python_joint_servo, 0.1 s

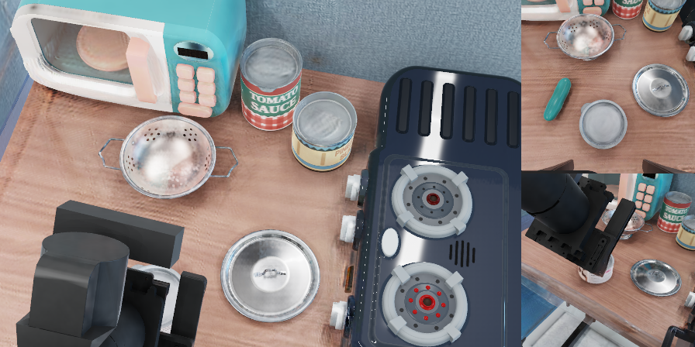R joints 0 39 29 -39 2 1, 190 -5 67, 65 -3 -76, -4 -100 0, 74. Camera -11 -161 793, 47 10 -88, 21 -98 0
arm.servo_j([-0.008, 0.672, 0.498, -0.689, 0.029, 0.024])
arm.gripper.move(0.074)

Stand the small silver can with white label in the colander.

arm.servo_j([-0.014, 0.740, 0.563, -0.657, -0.004, -0.005])
